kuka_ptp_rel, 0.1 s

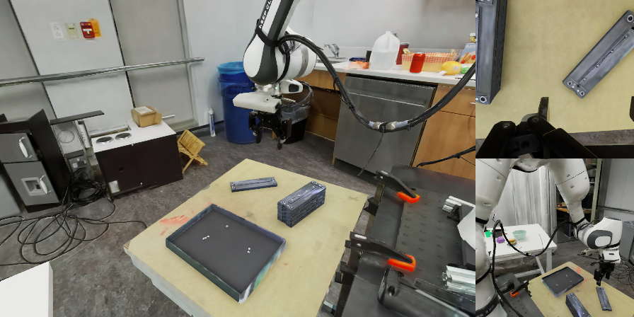R joints -1 29 -13 -126 13 155 69, 537 -145 60, 2 -2 -100, 100 -5 2, 78. Camera 180 489 398, 54 -70 -47, -81 -59 -4

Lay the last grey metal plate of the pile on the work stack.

PTP_REL {A1 0.09, A2 0.05, A3 -0.13, A4 0.15, A5 0.16, A6 -0.19, A7 0.65}
GRIP(77.8)
